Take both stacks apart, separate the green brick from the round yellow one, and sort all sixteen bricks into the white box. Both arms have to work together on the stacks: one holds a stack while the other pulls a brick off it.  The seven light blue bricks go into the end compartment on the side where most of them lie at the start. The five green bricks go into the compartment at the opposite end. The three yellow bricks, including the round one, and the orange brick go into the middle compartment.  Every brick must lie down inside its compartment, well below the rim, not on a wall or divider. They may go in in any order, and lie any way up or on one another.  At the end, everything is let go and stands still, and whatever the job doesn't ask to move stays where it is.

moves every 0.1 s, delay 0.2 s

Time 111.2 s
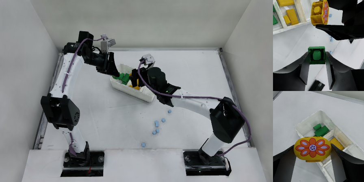C559 R501693394450534580587516547064 L480678381576563518561443445031

R524555528461528474490 L505501487497503497490
R527558516468523477490 L504499490498502497490
R529562505473519479490 L503497492499502497490
R531564492479512483490 L503495495
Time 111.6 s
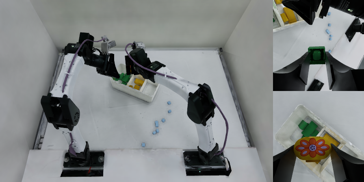C559 R499700409473560575596513525064 L480679379576563516560441446031

R525557491485508487490 L502496498
R519547493491505491490 L501498499
R515542497494504493490
R512536498495504494490
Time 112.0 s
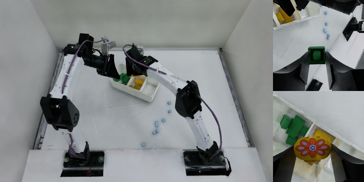C559 R503713410487574566599505514064 L481678378578561514557439445031

R510529500496504495490
R510523499497503495490
R511520498497503495490
R511519498497503495490
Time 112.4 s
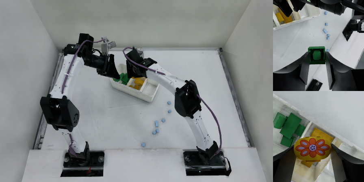C559 R504718410489575565599503513064 L481678378578561514557439445031

R512519497496503495490
R511518497496503495490
R509515497497502496490
R506511496497501497490
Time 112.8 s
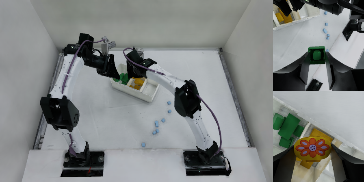C559 R504720411490575565599502512064 L481678378578561514557439445031

R503505495
R500499497
R499497499
R499497499
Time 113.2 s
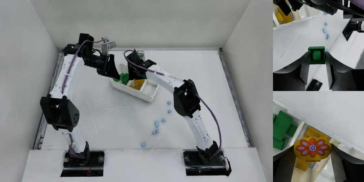C559 R507723410494577563599499510064 L481678378578561514557439445031

R498497500
R498496501
R498496501
R498496501
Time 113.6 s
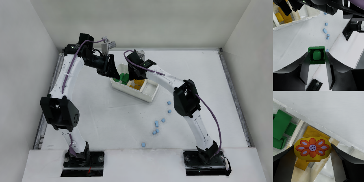C559 R507724409494578562599499510064 L481678378578561514557439445031

R498496501
R498496501
R498496501
R498496501501500501514
R498496501501500501508
R499497501501500501507
R499497501
R499497501
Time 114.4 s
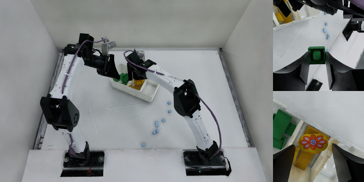C559 R507724409494578562599499510072 L481678378578561514557439445031

R499497501
R499497501
R499488499
R499478498
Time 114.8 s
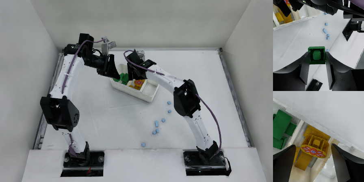C559 R507724410494578562599499510071 L481678378578561514557439445031

R503456492 L500500509500499504490
R508439485499499499500 L501501518500498508490
R533451467494495496500 L503501539501496516490
R556466451489491493500 L504506555500494522490
R576487438485486491500 L502530559499489531490
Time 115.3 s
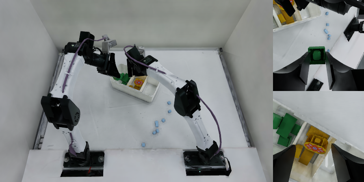C559 R507713410493576564599501510071 L481676380576563516559442444031

R581495438484483492500 L498554552498485538490
R578509444484481494500 L491578532498482541490
R571520445484479495500 L488585525502482541490
R558543449484477497500 L485580521507483535490
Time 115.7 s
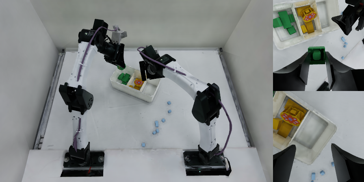C559 R532705392493585553598496519071 L486686399552583522577466446031

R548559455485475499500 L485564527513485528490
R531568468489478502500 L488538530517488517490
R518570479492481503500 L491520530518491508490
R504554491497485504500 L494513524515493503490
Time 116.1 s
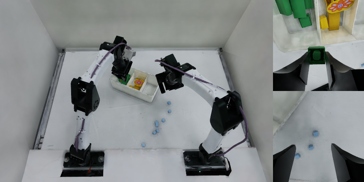C559 R552719377491593536594496534071 L484714398520596520588492452031

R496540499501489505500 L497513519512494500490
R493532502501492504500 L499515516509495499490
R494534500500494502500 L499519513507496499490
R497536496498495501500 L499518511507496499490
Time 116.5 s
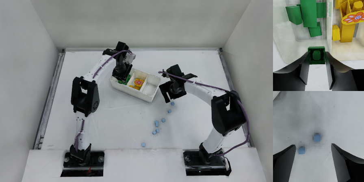C559 R554731376485593535591499542071 L482721402516595528589498454031

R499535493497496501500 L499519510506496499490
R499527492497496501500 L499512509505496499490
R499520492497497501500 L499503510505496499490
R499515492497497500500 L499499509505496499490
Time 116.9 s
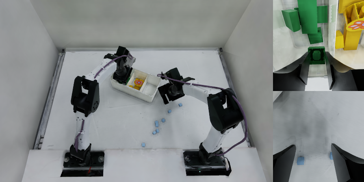C559 R553737377484592535590499543071 L483727402517594529589498454031

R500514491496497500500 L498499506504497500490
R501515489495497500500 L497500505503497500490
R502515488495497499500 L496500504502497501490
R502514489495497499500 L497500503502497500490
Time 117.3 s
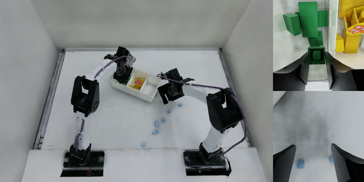C559 R553738378483591537590499543071 L483727404517593532589499455031

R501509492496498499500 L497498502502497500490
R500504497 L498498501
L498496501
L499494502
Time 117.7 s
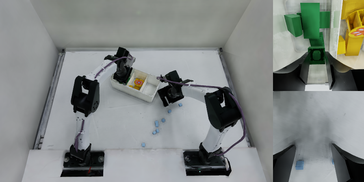C559 R553741375483593533589500545071 L483729404516593533590500457031

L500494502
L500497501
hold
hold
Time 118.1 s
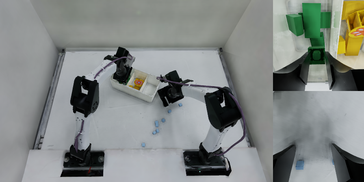C559 R553741375483593533589500546071 L483727404516593534591500457031

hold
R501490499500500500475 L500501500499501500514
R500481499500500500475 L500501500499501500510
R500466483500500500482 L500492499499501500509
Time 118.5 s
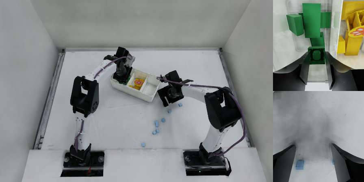C559 R553741375483593532589501546064 L483727404516593534591500457031

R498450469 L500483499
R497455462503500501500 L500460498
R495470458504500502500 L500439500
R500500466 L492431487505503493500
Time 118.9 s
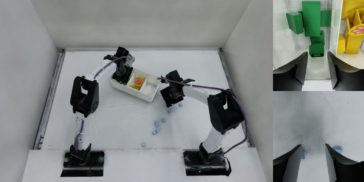C559 R553733369482593531588501547046 L482725404516593533591500457041

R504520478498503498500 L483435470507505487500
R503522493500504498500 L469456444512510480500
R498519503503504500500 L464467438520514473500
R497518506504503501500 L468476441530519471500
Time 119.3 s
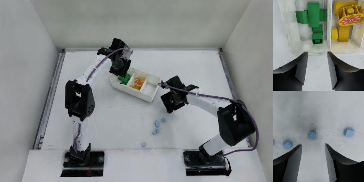C559 R554735359482594528587502548046 L478705397524589539590495456041

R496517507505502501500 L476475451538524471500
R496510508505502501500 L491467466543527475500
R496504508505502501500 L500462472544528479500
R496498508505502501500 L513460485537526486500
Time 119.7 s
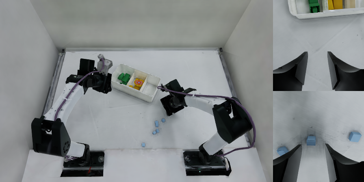C559 R554741358483595528588502548046 L462701374548567557583486446041

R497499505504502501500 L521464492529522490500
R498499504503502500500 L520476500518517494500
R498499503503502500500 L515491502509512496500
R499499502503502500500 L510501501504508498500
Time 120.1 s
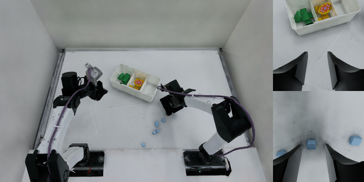C559 R553741360482594529588502548046 L463690370563542565573497431041

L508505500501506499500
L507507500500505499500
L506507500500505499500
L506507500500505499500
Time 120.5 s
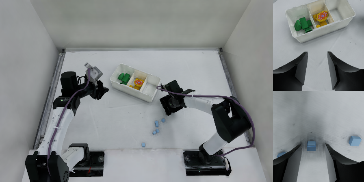C559 R553741360483593532589501546046 L465688371567537565569500428041

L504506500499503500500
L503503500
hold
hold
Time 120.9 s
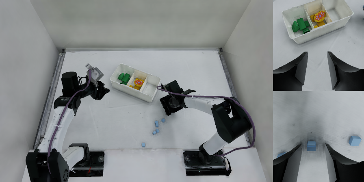C559 R553741360483593532589501546046 L466689371569537562567500426041

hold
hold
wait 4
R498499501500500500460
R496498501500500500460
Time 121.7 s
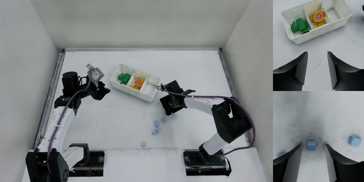C559 R553741360483593532589501546046 L466689370570537561566500425041

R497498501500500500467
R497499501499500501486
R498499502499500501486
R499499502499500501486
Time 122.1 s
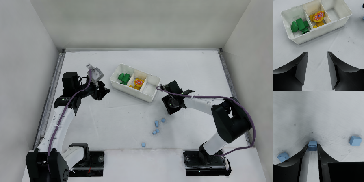C559 R553741360483593533588500547015 L466689370570537561566500425041

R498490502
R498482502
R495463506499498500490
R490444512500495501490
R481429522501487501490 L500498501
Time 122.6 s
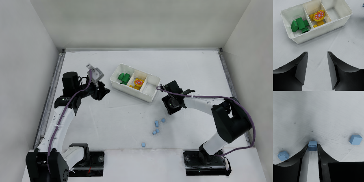C559 R553740359484594531588500547015 L466690370569537562567499425041

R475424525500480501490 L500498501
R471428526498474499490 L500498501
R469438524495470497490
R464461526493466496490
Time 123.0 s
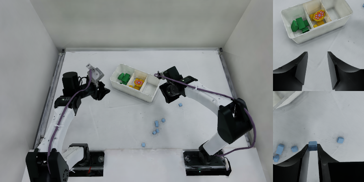C559 R546718370478591536584500554015 L466690370569537562567499425041

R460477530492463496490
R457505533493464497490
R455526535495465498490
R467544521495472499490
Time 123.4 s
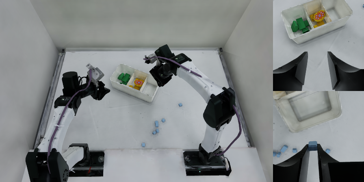C559 R533703385470591530567498575015 L466689370569537562567500425041

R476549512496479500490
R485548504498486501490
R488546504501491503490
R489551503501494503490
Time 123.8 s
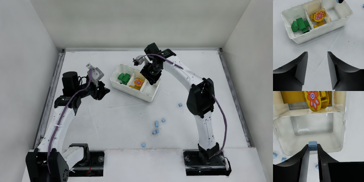C559 R524717393467593517547501588015 L466689371569537562567500425041

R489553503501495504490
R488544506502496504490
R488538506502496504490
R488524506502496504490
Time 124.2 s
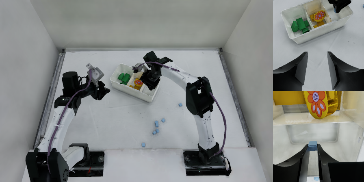C559 R524730392468593515545501589015 L466689371569537562567500425041

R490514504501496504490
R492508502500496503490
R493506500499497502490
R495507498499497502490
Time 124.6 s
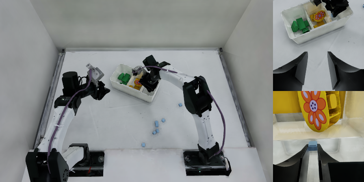C559 R523736394466592517545500589015 L466689371569537562567500425041

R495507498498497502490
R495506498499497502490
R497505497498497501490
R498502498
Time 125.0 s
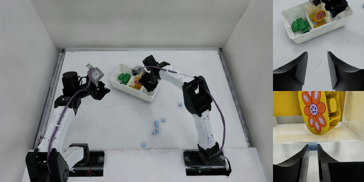C559 R522737394464592516543501590015 L466689371569537562567500425041

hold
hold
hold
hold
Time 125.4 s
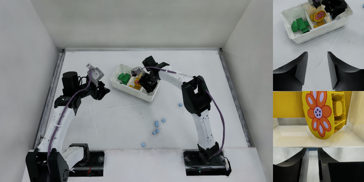C559 R521738394463592515542502591015 L466689371569537562567500425041

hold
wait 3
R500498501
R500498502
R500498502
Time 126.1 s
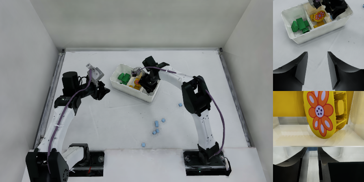C559 R522739393464592514541503591015 L466689371569537562567500425041

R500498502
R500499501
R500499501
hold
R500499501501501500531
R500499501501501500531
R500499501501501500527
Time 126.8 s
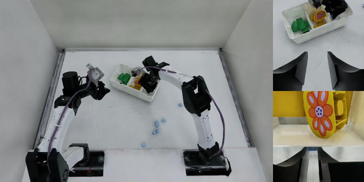C559 R522738393463592514541502591016 L466689371569537562567500425041

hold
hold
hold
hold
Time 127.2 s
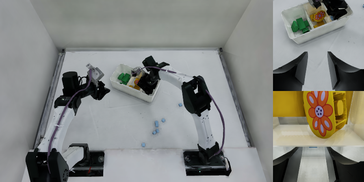C559 R521738393463592514541502591044 L466689371569537562567500425041

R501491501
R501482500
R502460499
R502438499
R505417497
